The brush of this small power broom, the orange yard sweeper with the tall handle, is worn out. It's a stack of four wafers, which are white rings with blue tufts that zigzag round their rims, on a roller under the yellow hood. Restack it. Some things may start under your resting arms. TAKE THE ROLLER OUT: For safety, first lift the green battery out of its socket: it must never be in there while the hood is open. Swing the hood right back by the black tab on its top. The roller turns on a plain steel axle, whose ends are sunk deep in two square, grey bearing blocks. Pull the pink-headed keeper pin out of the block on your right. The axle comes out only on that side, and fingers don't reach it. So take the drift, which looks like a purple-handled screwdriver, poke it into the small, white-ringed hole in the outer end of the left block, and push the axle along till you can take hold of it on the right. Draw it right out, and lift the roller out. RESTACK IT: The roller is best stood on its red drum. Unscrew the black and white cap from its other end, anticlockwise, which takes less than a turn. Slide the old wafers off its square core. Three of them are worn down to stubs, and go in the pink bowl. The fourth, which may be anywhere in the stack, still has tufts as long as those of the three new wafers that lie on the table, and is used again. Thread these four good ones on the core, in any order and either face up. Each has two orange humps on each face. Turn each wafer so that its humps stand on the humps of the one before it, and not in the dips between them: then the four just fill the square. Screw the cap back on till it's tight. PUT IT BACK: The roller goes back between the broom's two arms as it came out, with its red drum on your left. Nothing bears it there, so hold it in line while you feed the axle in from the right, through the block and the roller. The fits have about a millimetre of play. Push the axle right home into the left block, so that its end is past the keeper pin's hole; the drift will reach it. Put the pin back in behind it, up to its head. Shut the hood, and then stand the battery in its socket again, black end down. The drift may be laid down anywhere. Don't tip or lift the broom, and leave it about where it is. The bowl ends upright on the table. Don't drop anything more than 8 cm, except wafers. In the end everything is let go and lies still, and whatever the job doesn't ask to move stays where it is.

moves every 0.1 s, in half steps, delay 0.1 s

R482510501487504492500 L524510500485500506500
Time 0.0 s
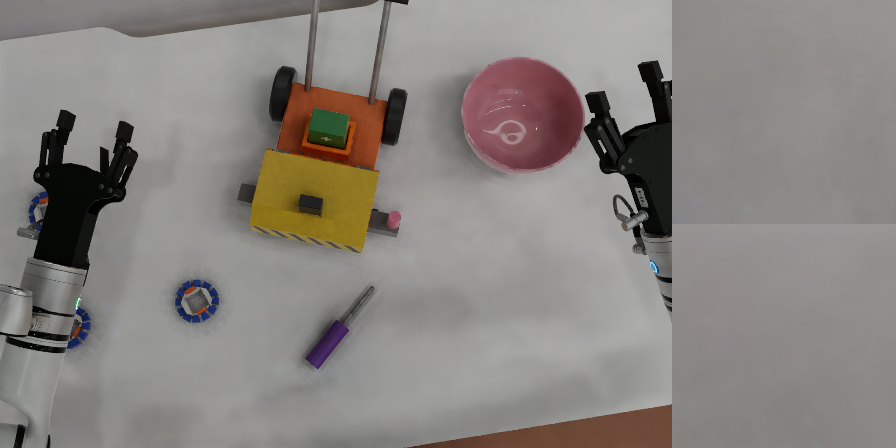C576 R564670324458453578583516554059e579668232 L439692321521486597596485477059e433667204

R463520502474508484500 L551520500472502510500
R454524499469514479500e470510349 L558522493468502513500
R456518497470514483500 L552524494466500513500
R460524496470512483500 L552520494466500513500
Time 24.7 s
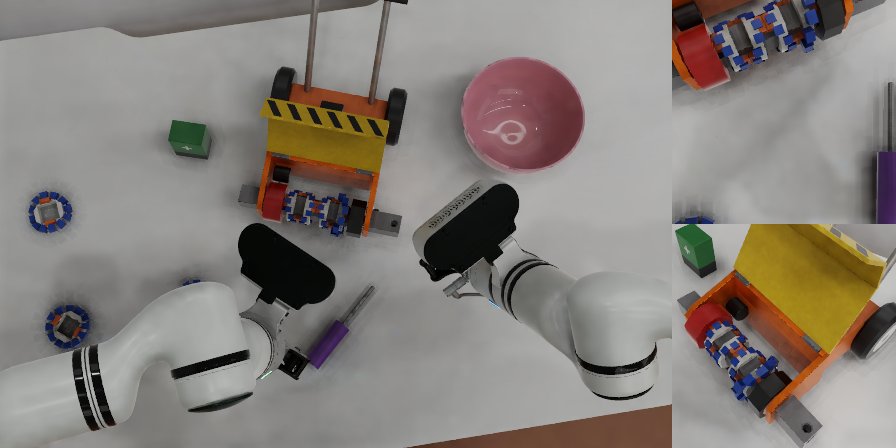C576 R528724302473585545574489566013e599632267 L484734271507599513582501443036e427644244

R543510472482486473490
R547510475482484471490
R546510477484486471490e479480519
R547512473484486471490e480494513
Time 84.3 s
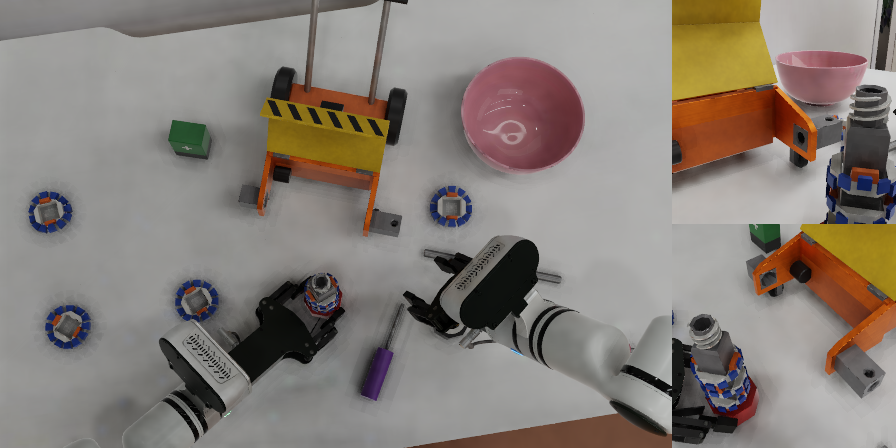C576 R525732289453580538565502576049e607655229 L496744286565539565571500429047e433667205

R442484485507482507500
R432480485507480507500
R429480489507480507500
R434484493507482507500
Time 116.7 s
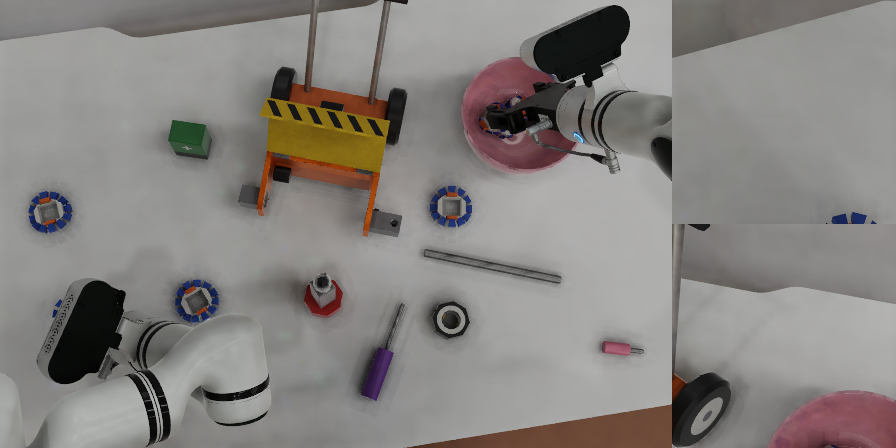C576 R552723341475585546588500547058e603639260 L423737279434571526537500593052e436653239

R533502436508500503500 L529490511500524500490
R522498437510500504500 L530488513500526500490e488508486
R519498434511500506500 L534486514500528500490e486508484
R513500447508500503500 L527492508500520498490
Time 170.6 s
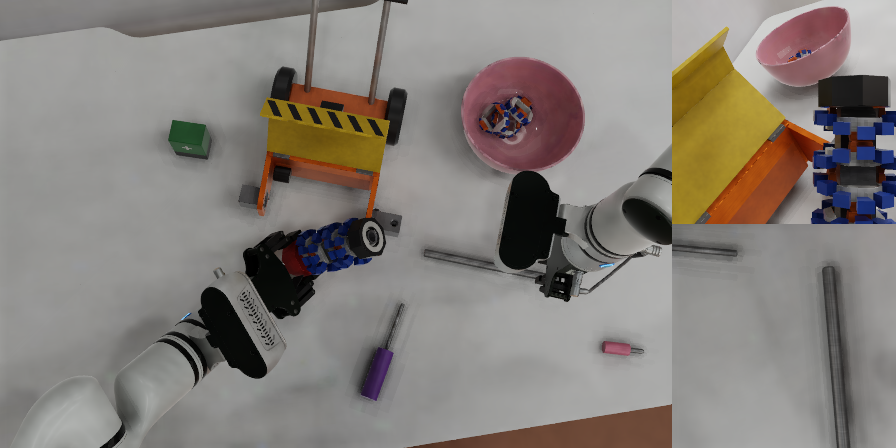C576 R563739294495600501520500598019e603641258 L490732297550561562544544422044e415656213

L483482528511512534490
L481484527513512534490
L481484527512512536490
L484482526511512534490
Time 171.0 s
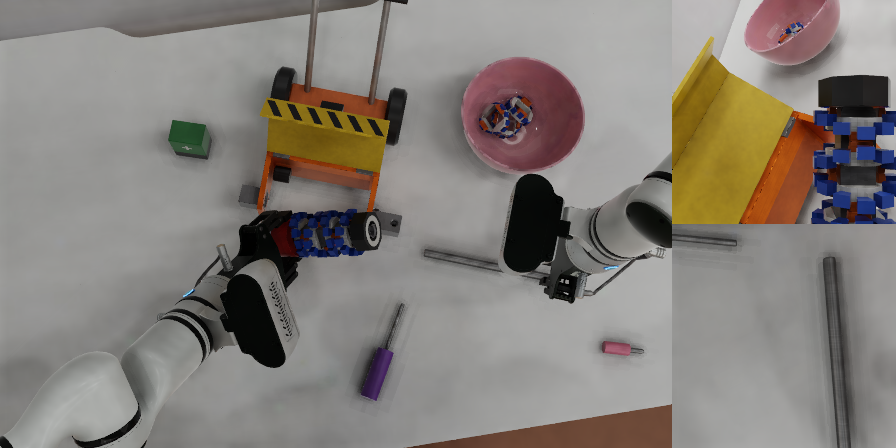C576 R563739294496600501520500598019e604641258 L486730303539567563525559423044e414653221

L486482524509510532490
L486486522508508528490
L491488517507508521490
L496492510504504511490e505500507
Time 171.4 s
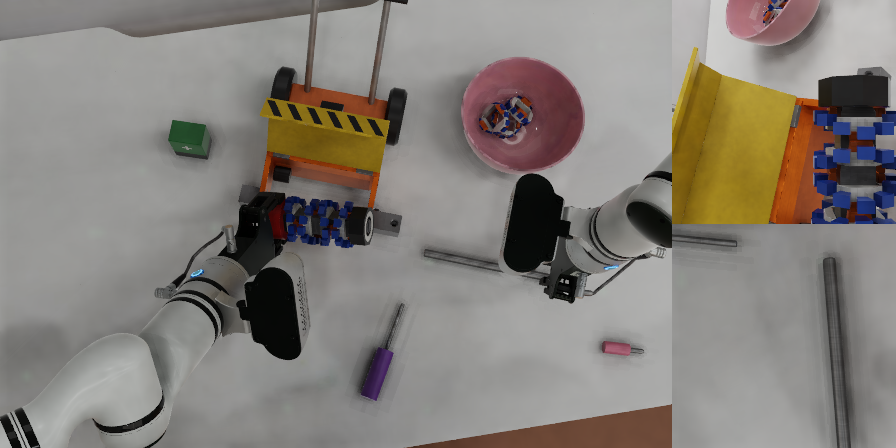C576 R563739294495600501520500598019e604641258 L483727307528570565506567426044e415650228

L497494508505502509490e506502503
L495496507504502511490
L494494509504506515490
L496490512504506515490
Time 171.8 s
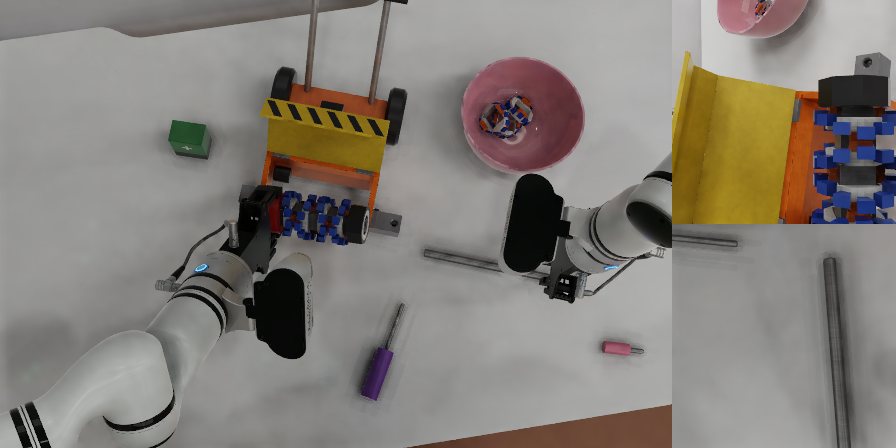C576 R563739294495600501519500598019e604641258 L481726309524571567498569428044e416649230

L494490513504504513490
L495494507503502507490
hold
hold
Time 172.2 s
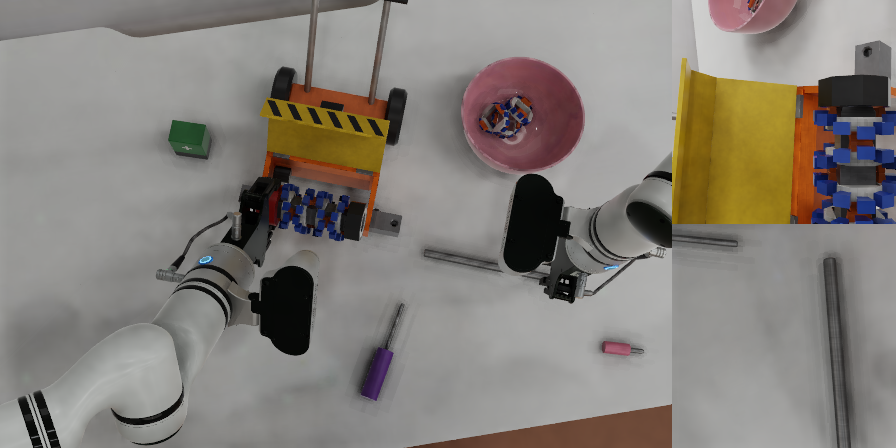C576 R563739294495600501519500598019e604641258 L481725310521571568491570429044e418648233

hold
L499514504
L501530508
L495526505
L489512502
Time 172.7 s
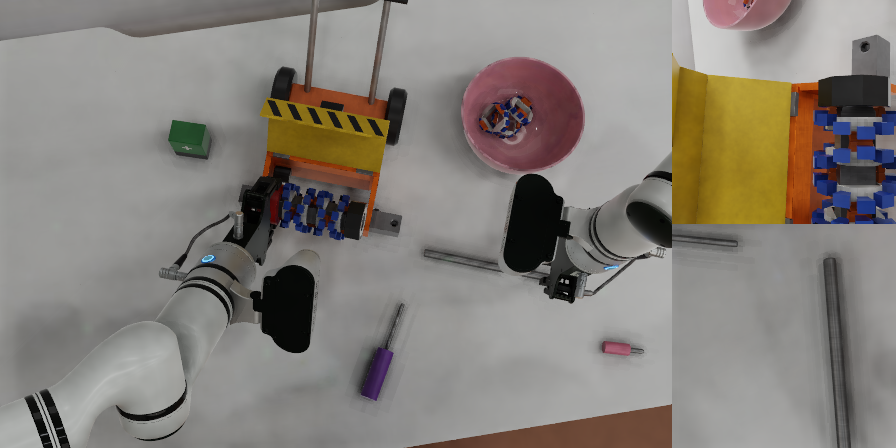C576 R563739294495600501519500598019e604641258 L481728311521570568491570430044e419649233

L491506505501498504490
L493508505500496510490
L500508502500496510490
L500508502502496511490
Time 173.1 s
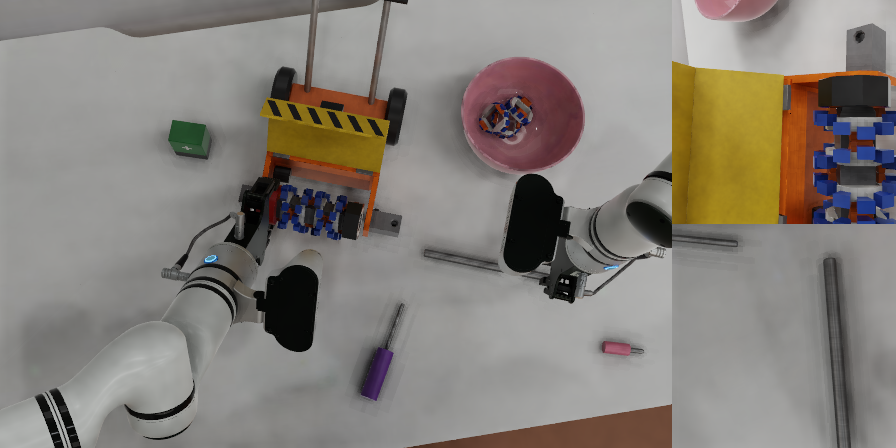C576 R563739294495600501519500598019e604641258 L480729312518571568489570430044e421650233

L501518504503498509490
L503524507
L503522509
L503510505
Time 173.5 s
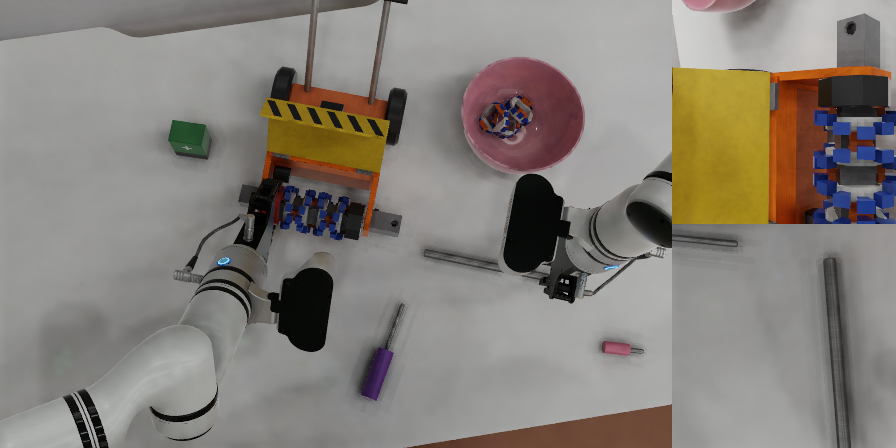C576 R563739294495600501519500598019e604641258 L480733313514571569487570430044e425653234

L501508504
L501512504
L499514506
L501514504
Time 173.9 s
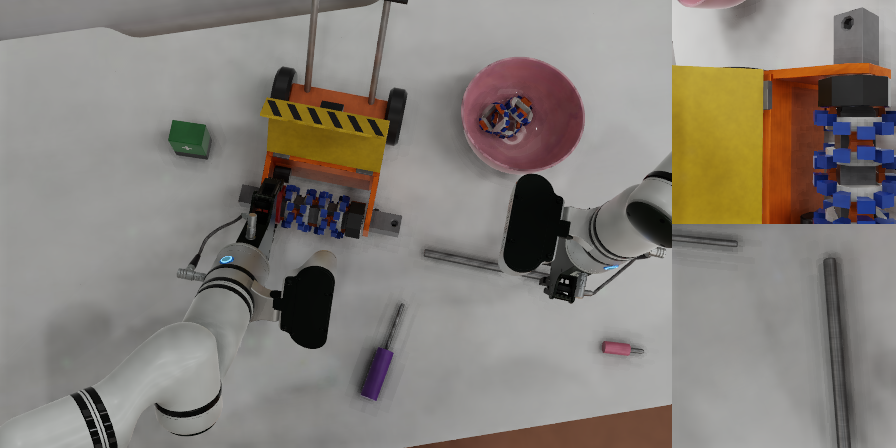C576 R563739294495600501519500598019e604641258 L481735314514571569487571430044e426654234

L501514504
L502510502
L500504502
hold
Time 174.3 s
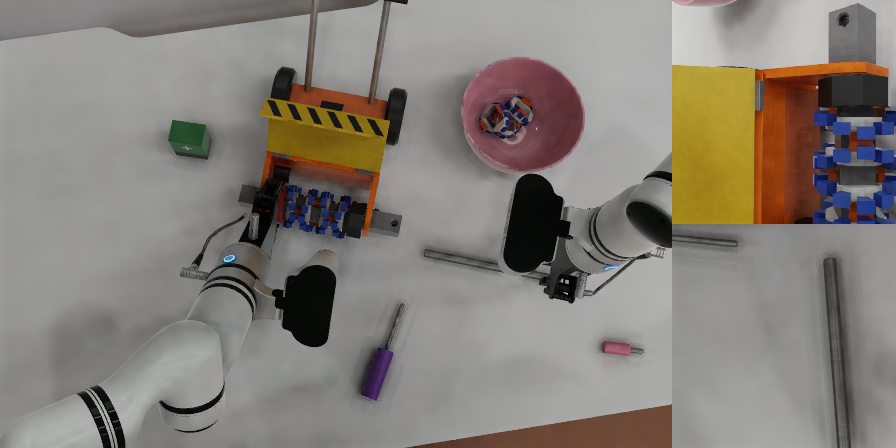C576 R563739294495600501519500598019e604641258 L481737314514571569487571430044e428654233

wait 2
R496512501
R491522503
R489524502
R491518503
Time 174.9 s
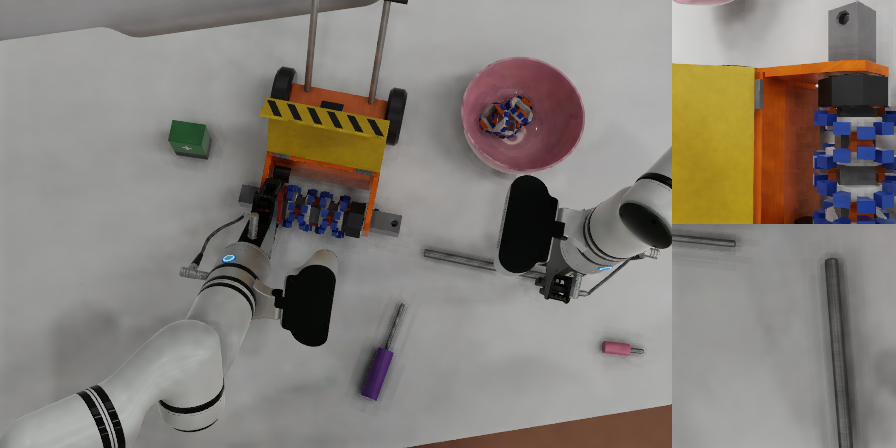C576 R562742294495600501519500598019e602642258 L481737314514571569487571430044e428654233

R494514501
R496514499
R498514500
R498514502
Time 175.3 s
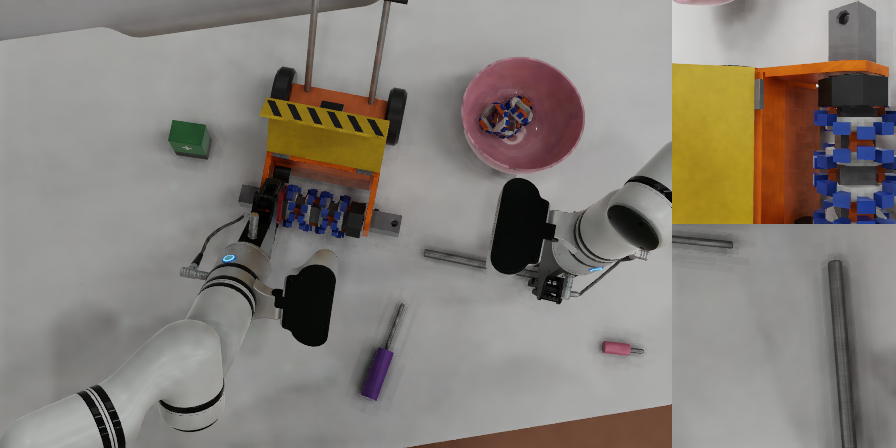C576 R561745294495600501519500598019e600643258 L481737314514571569487571430044e428654233

R498514502
R498510500500500500482
R500504498500500500482
R500502500500500500492
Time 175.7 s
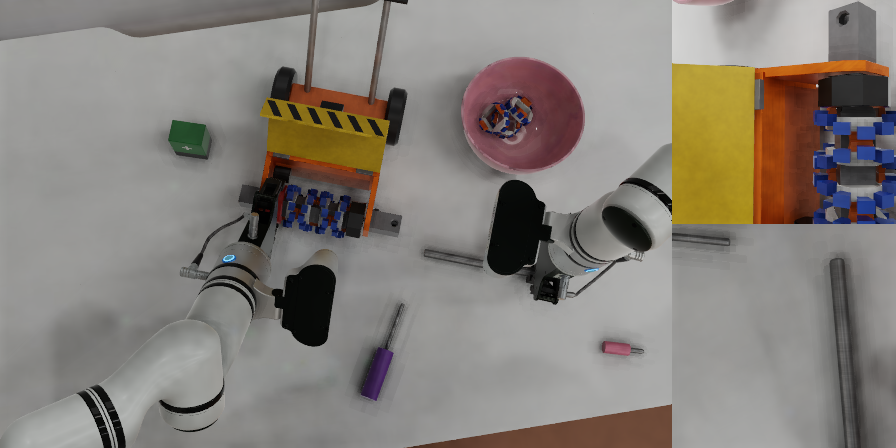C576 R561746295495600501519500598009e599644258 L481737314514571569487571430044e428654233

R500502500500500500492
R500502498500500500492
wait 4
R495480503 L502500500
R493464505
R492466511 L502500500
R490476513 L500500502
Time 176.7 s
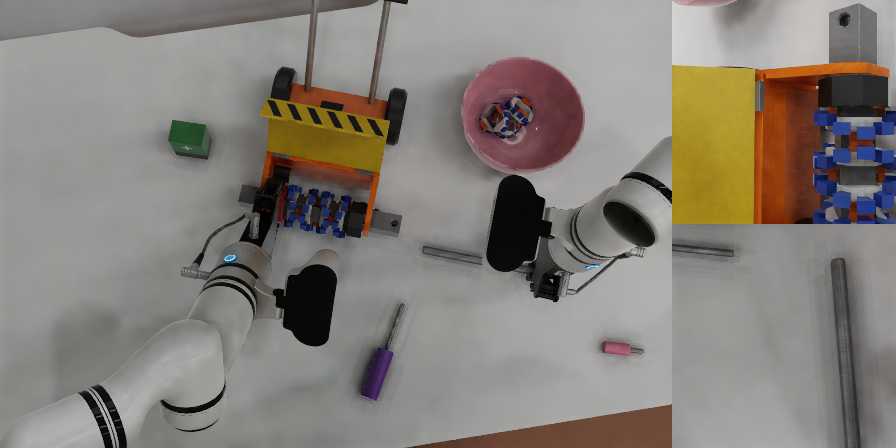C576 R560743295495600501519500598010e600643259 L481737314514571569487571430044e428654234

R488482514
R485484518
R488488512
R487488508
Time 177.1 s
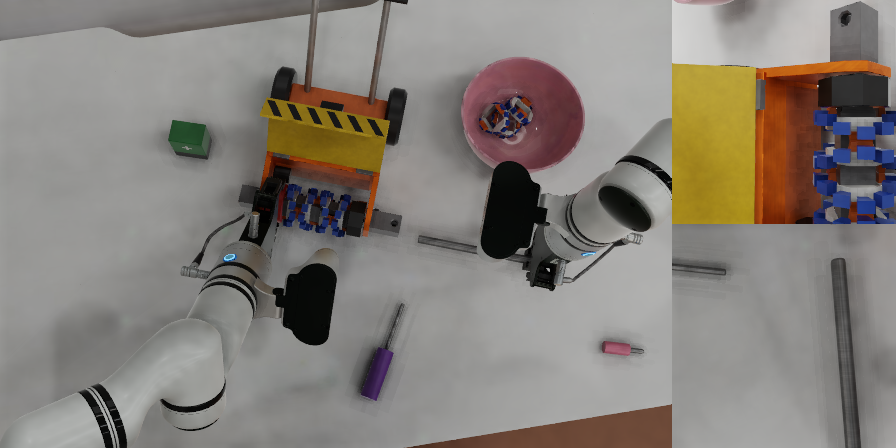C576 R558740298496600501519500598010e599641261 L481737315514571569487571430044e428654234

R489490508
R491490509
R489490508
R491492507
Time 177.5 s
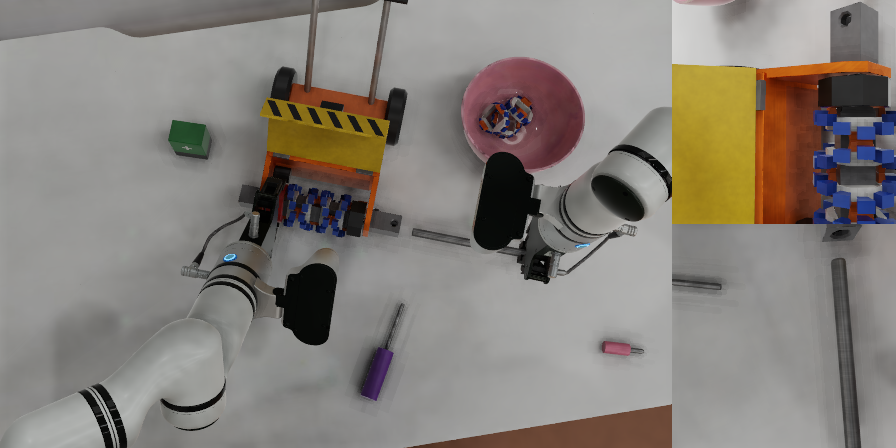C576 R556738299495600501519500598010e597641263 L481737315514571569487571430044e428654234

R493494503
R498496502
R498498502
R496498501
R496498501
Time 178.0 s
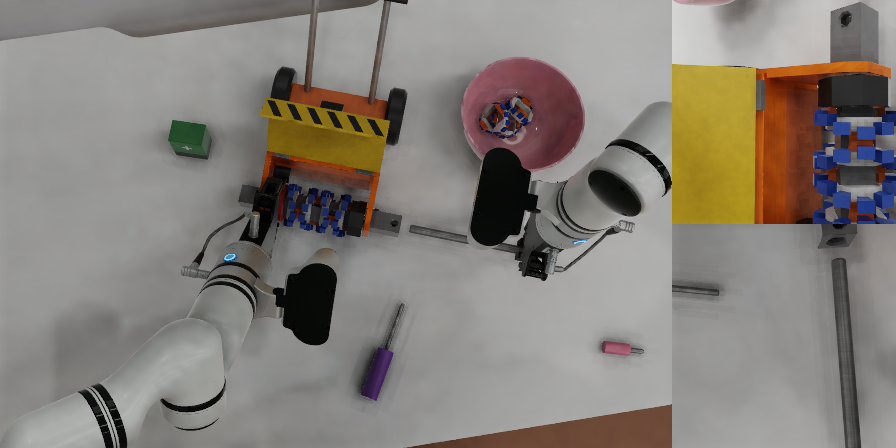C576 R556737300496600501519500598010e596641263 L481737315514571569487571430044e428654234

R498498502
hold
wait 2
R491498503
R483500503
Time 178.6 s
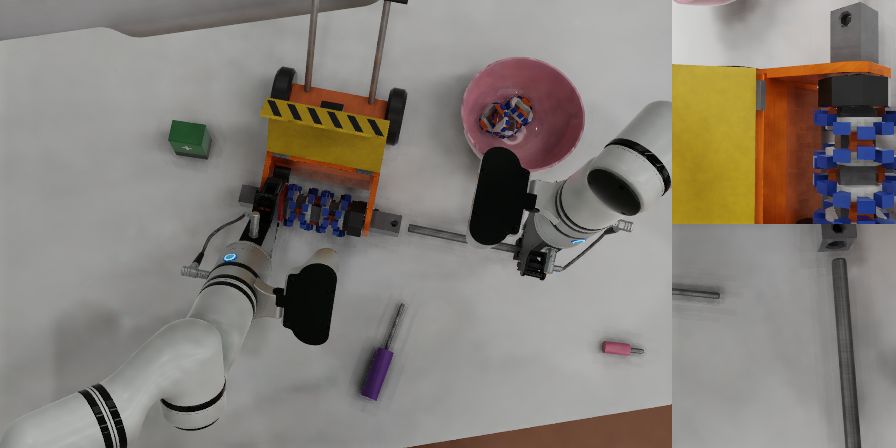C576 R555737300495600501519500598010e596641264 L481737315514571569487571430044e428654234

R486500502
R490502500
R491502503
R489502502
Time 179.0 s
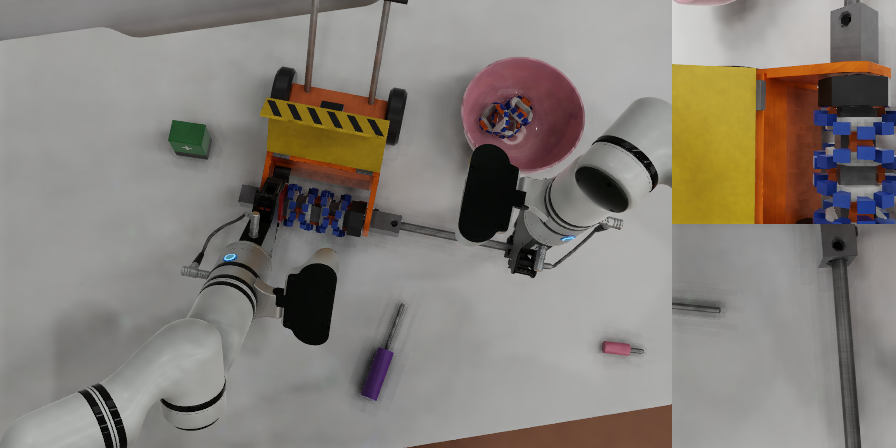C576 R552737300495600501519500598010e594641265 L481737315514571569487571430044e428654234

R488500502
R488500502
R489500502
R493502503
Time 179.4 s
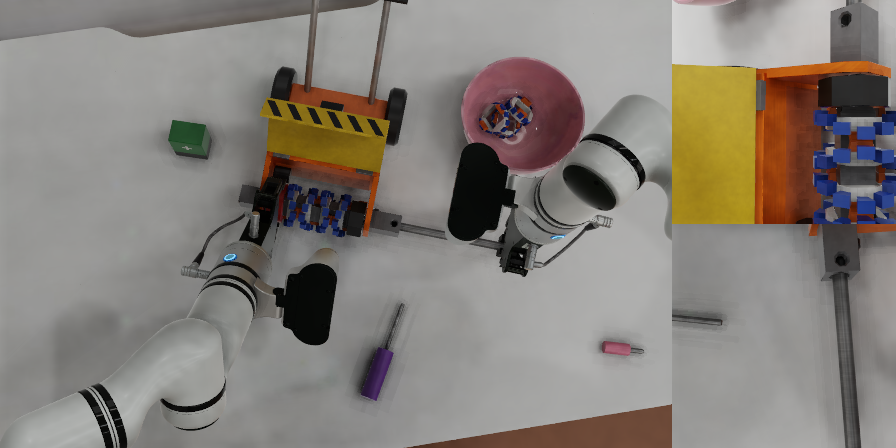C576 R550737301495600501519500598010e592641266 L481737315514571569487571430044e428654234

hold
hold
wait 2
R483502503
R471502505
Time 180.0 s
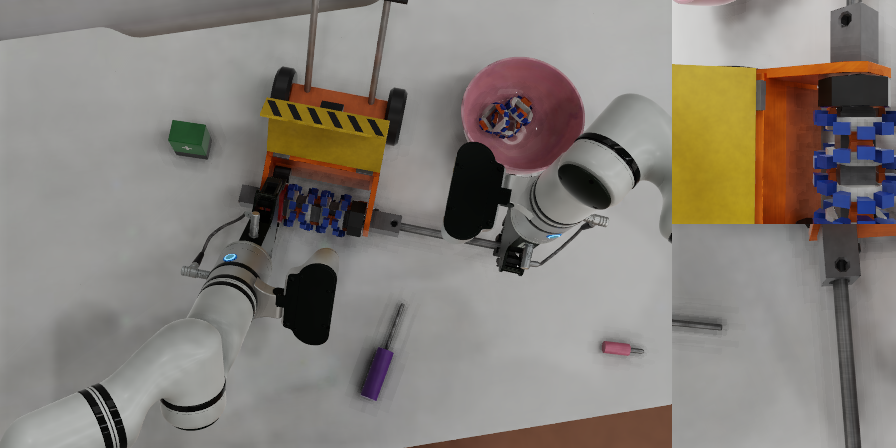C576 R549737301495600501519500598010e591641266 L481737315514571569487571430044e428654234

R475500506
R481500503
R481500503
R485500504
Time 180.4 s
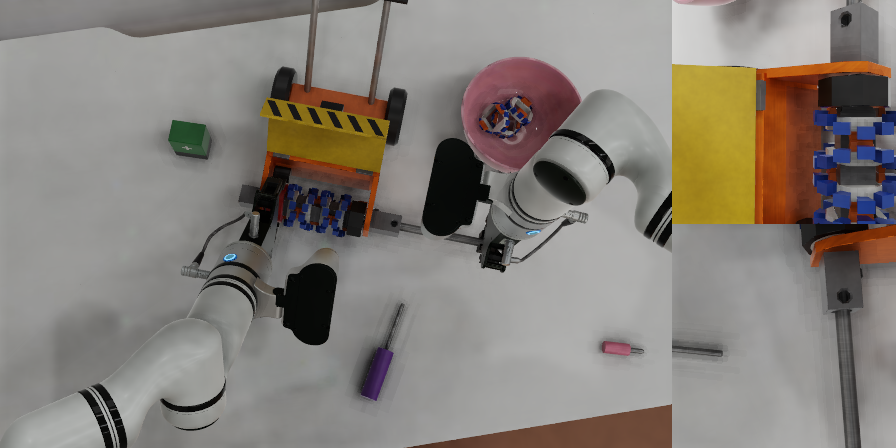C576 R544737302495600501519500598010e587642268 L481737315514571569487571430044e428654234

R489500502
R488500502
R488500502
R488500502
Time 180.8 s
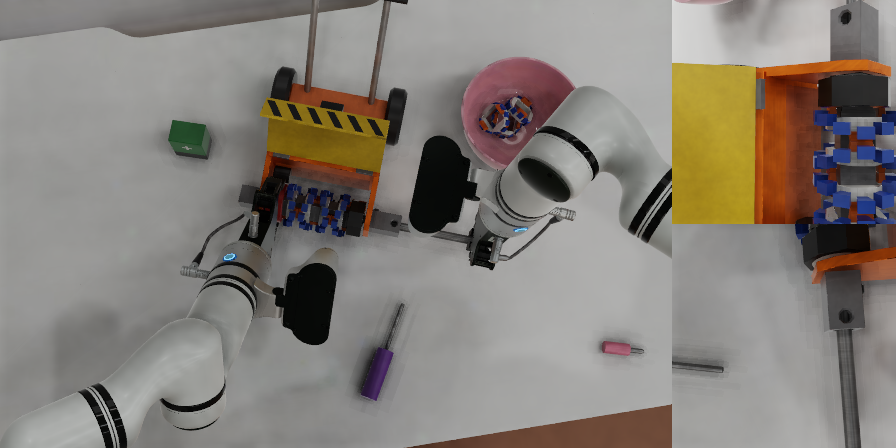C576 R541737302495600501519500598010e585642269 L481738315513571569487571430044e428654234

R489500502
R489500502
R494500501
hold
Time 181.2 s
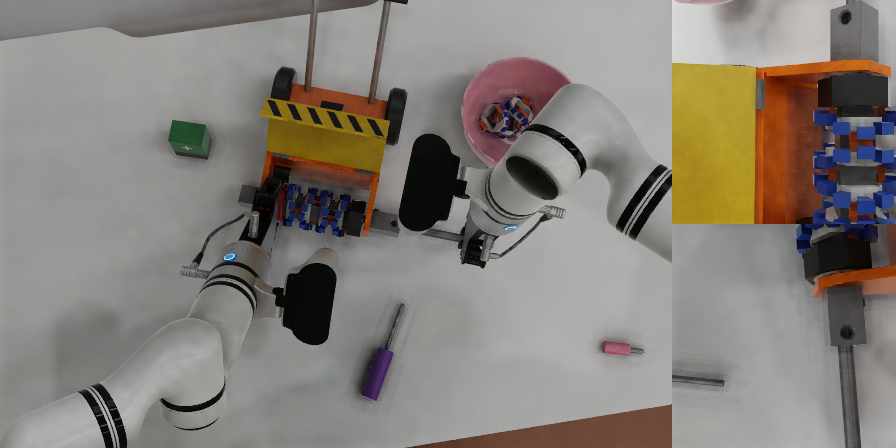C576 R539737303495600501519500598010e583642269 L481738315514571569487571430044e428654234

hold
hold
R486500502
R471500505
R462500508
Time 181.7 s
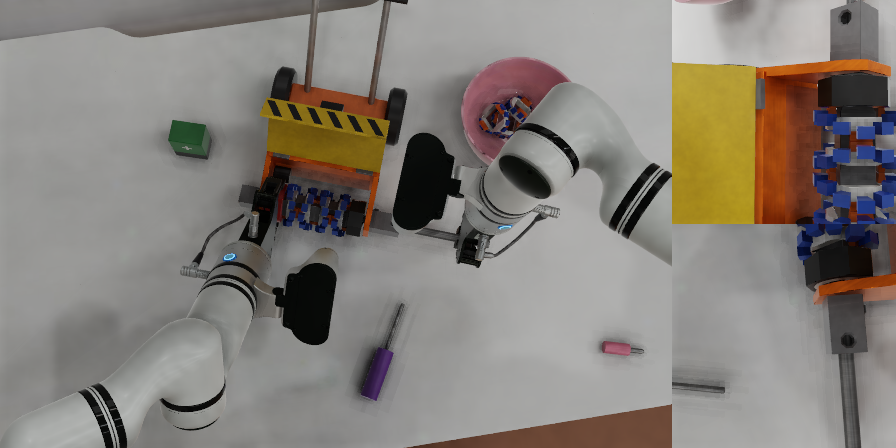C576 R537737303495600501519500598010e581642270 L481738315513571569487571430044e428654234

R462500508
R477500504500500502514
R491498503502500502512
R498500500500500502508
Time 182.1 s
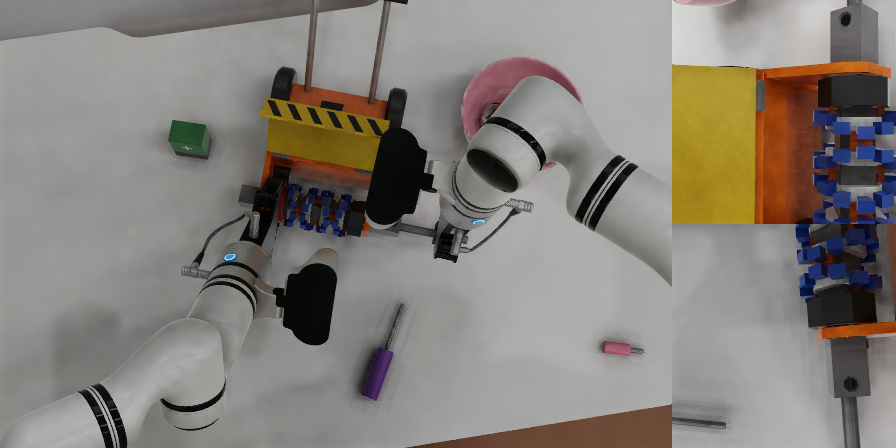C576 R531737304495600501519500598015e575642271 L481737315514571569487571430044e428654234

hold
hold
hold
R521502495503500509500
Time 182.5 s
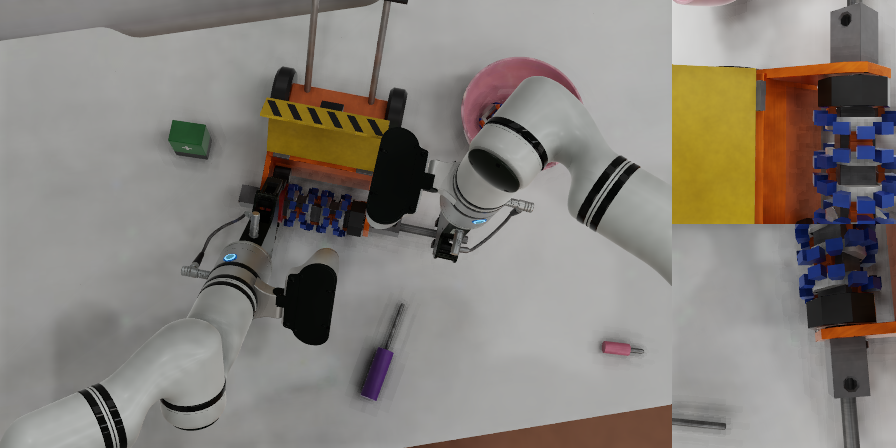C576 R531737304495600501519500598020e577642271 L481737315514571569487571430044e428654234

R544504491503500517500
R564508490503502519500
R556506491503502521500
R533504493502502512480
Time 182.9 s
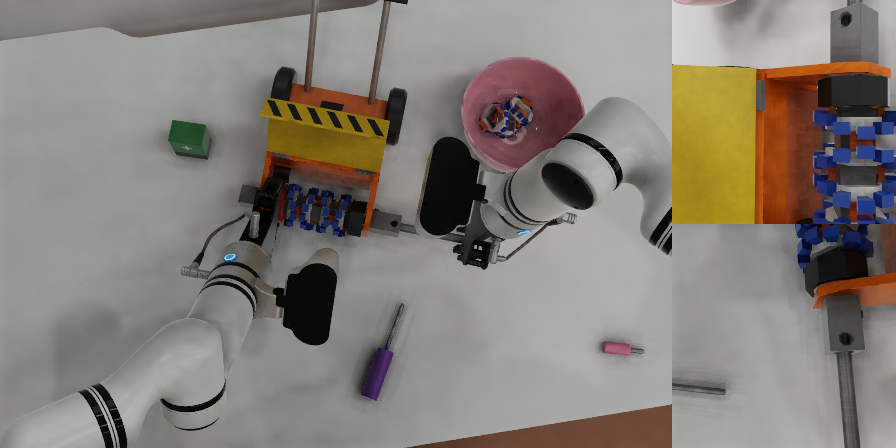C576 R539738303483598504518500598020e589643265 L481737315514571569487571430044e428654234

R512500498500502502480
R496498501500500500492
hold
hold
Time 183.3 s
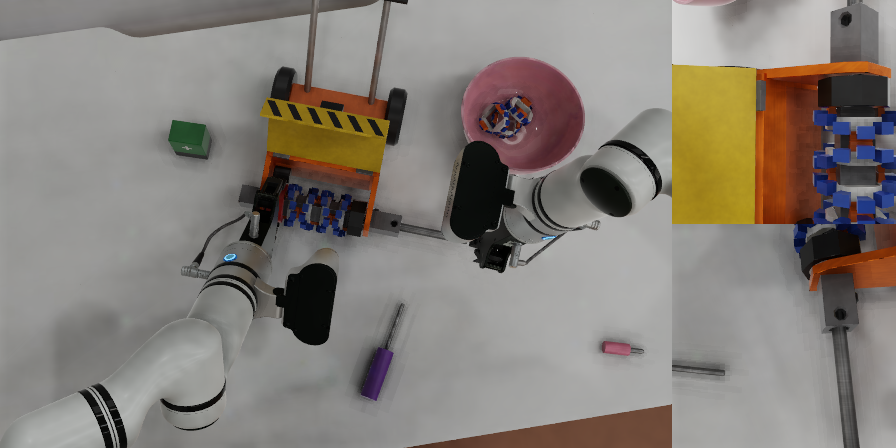C576 R542738302480598504519500598000e594644262 L481737315514571569487571430044e428654234

hold
R488500502
R475500504
R458500507501498504500
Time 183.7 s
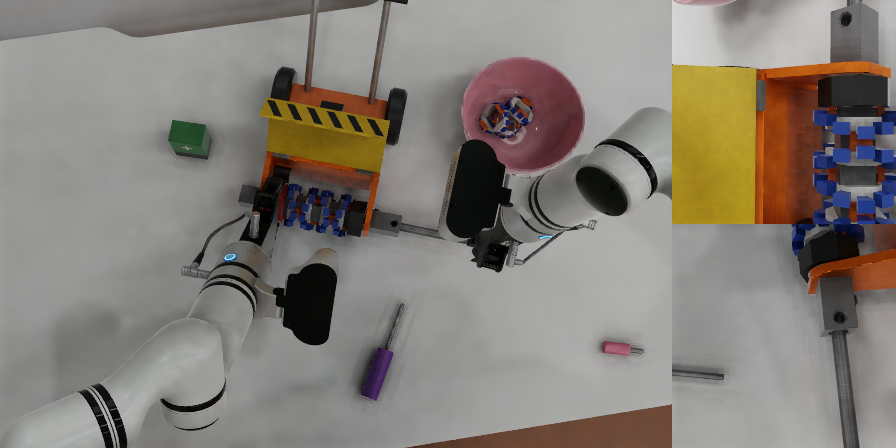C576 R540738303480598504520500598000e593644263 L481737315514571569487571430044e428654234

R452502509
R448500510501500504500
R450498508
R469500505
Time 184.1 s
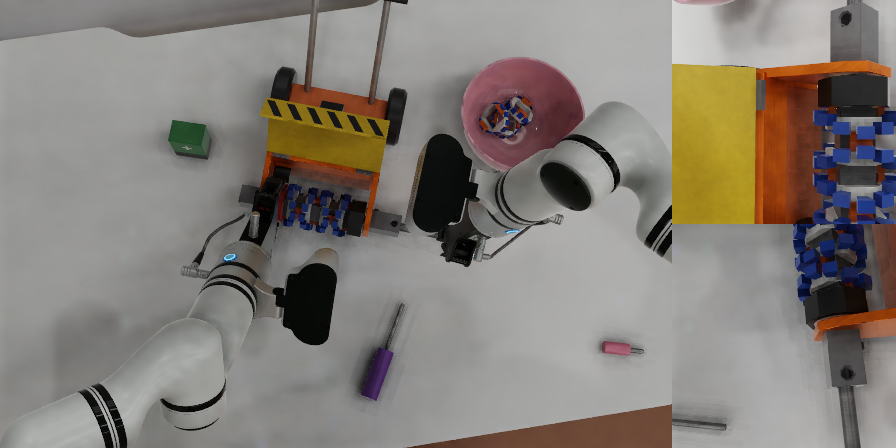C576 R531739304477597505519500598000e587645265 L481737315514571569487571430044e428654234

R475500506502498502500
R477500506
R475500506
R479500505500500502500
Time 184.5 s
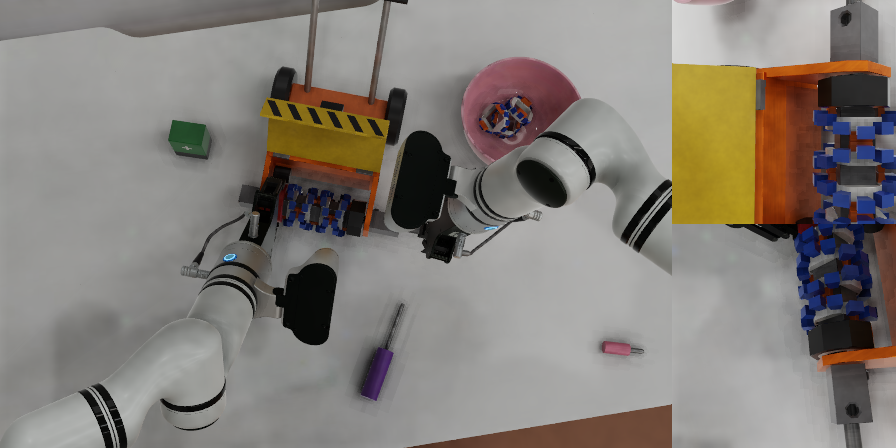C576 R526739305477597505519500598000e583645266 L481737315514571569487571430044e428654234

R483500503
R489498502
R488498502
R485500504502500502500
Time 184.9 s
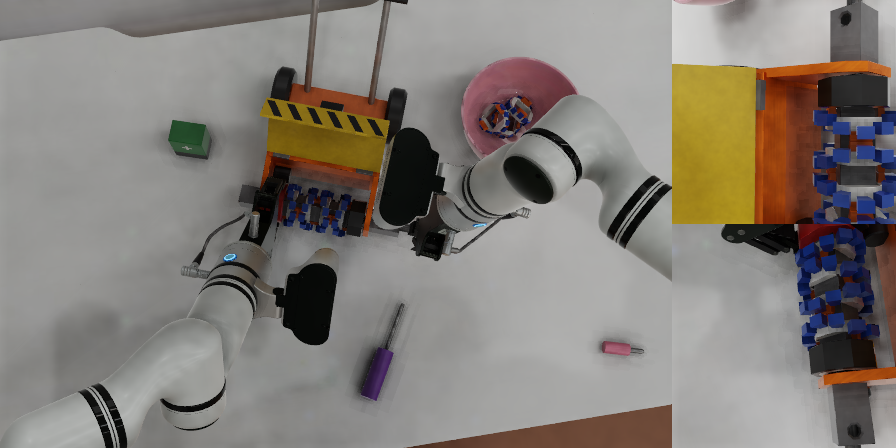C576 R523739306476597505519500598000e581645267 L481737315514571569487571430044e428654234

R481498503
R488498502
R494500501
hold
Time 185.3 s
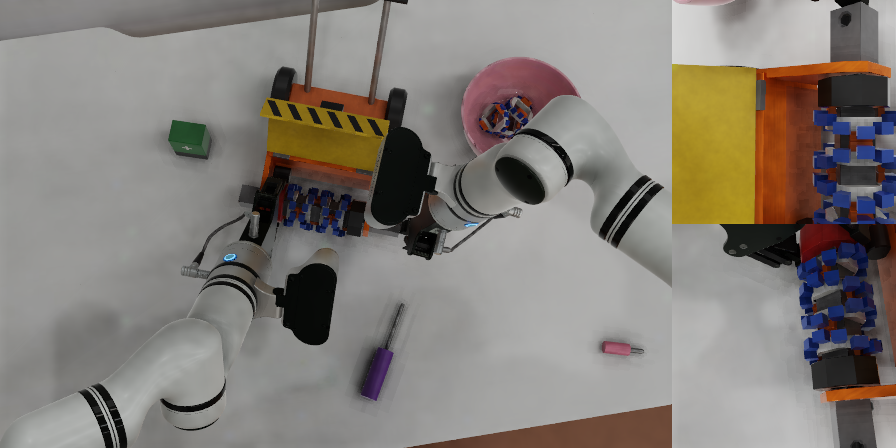C576 R521739306475597505519500598000e580646267 L481737315514571569487571430044e428654234

hold
hold
R515492494498504500500 L500500500500500502514
R530486489498508498500 L500500500500500502510
R526490478496520497535 L500500498500500500508
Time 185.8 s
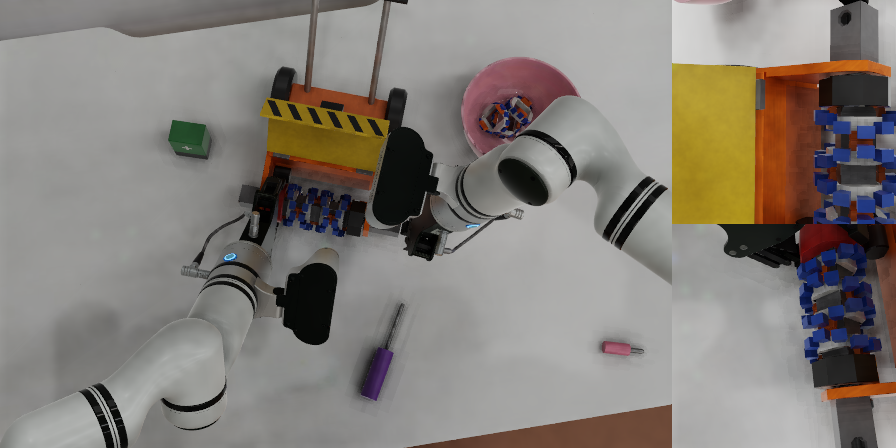C576 R522738305475597505521500598000e581646267 L481737315513571569487570430049e428654234

R509496469496530497535
R498500463496532497526 L496504497
R492502462496534497507 L496502499
R488504460496534497500 L494484485
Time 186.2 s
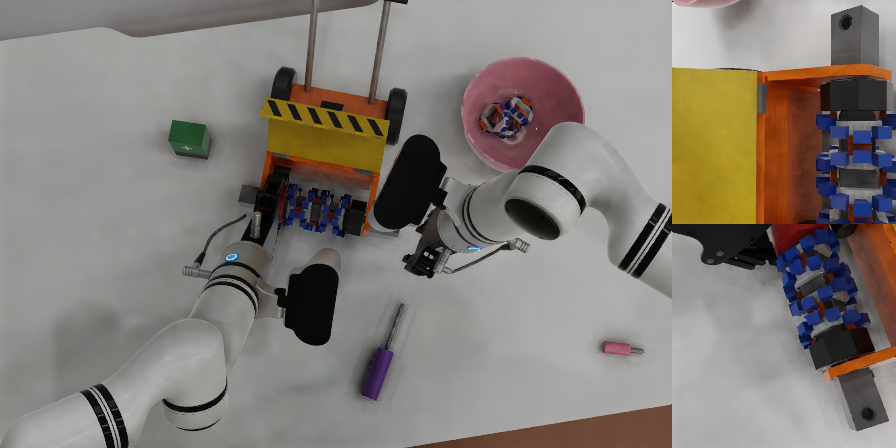C576 R523737300478597508544502590034e585648264 L481737315514571569487571430053e428654234

R490502460497534495500 L493464470
R490502462496534497500 L490458472499496496506
R488502462496534497500 L485462479499490494506
R490502460496536497500 L477466492496480485500
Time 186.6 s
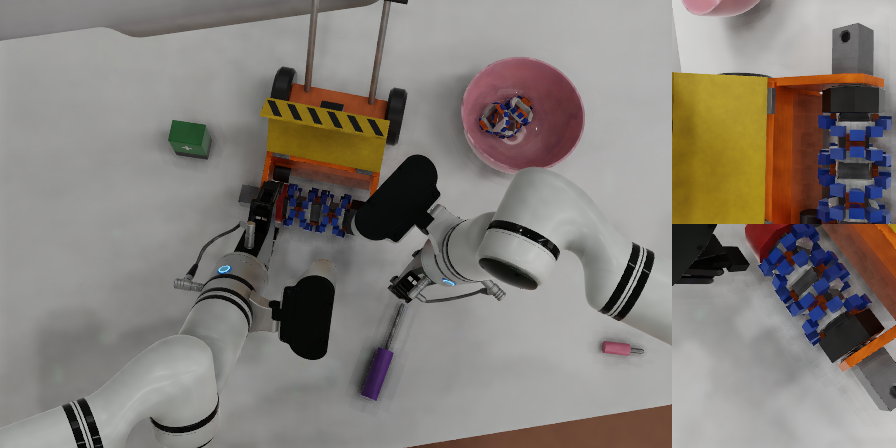C576 R521737292483598511567503574034e583652260 L480731310513571569489570430056e423653232

R488502462496534497500 L475470502496474477500
R490502462496534497500 L470474509496472477500
R488502462496534497500 L472480508494472477500
R488502460496536497500 L474482508494472475500
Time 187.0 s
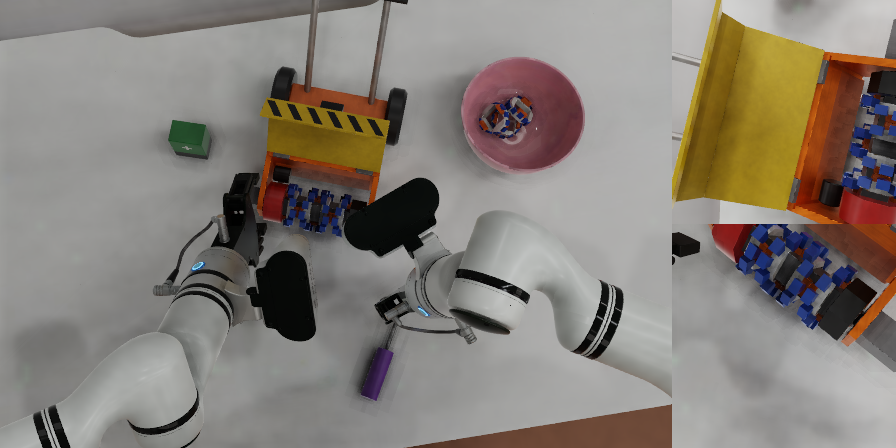C576 R519737285488598513585504552034e578657256 L475725310512571569513568428058e420653229

R488502462496536497500 L474486510494470475500
R488502462496534497500 L474492510494470475500
R490502462496536497500e477506494 L476496508494472475500
R490500460496536497500e478502500 L479500507494472475500
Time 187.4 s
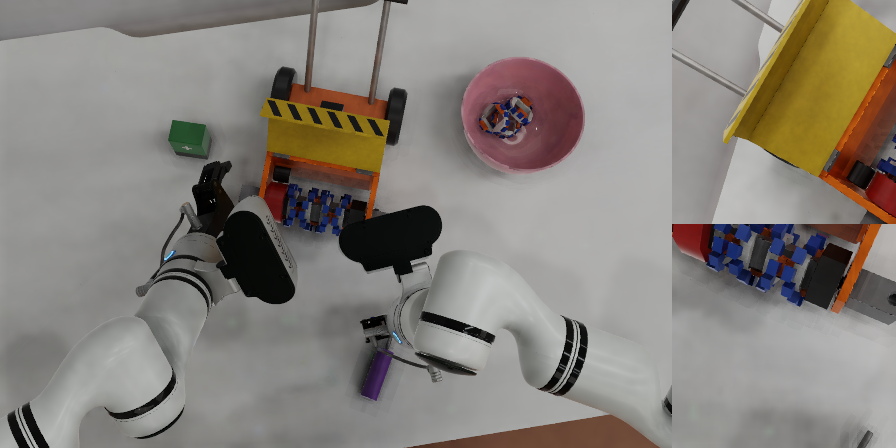C576 R516738277493599513597504526034e572662251 L470722313510572568540560431058e418653226

R488500464496534497500 L474500510494472477500
R486500463496534497500 L474502508494472477500
R490502462496536497500 L476502508494470475500
R490502462496536497500e477498502 L476504508494470475500
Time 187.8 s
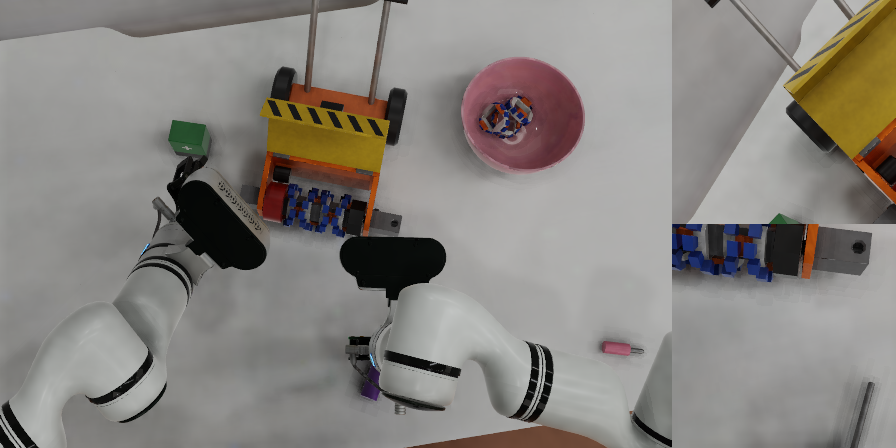C576 R513738270498599512600503498034e566663249 L465722315509573567564548440058e418655223

R490502462494536497500e478494511 L478502511494472475500
R492500464496534497500 L478506509494472475500
R492500462496536497500 L476508508494472475500
R496502477496520497500e488494510 L476512508494470475500
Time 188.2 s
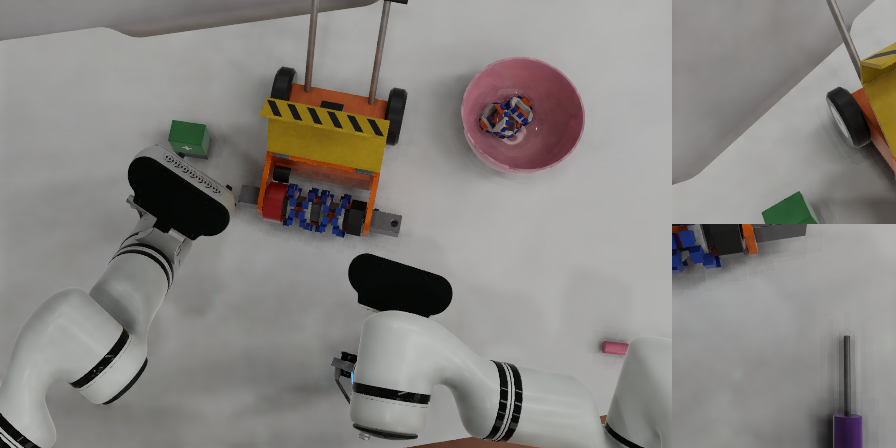C576 R511738262502600509595501469034e561663249 L460722317509575566583532453058e419656221

R499502494e500486526 L476514510494470475500
L481518507494474477500
L481516505495478481500
L485512504497482483500
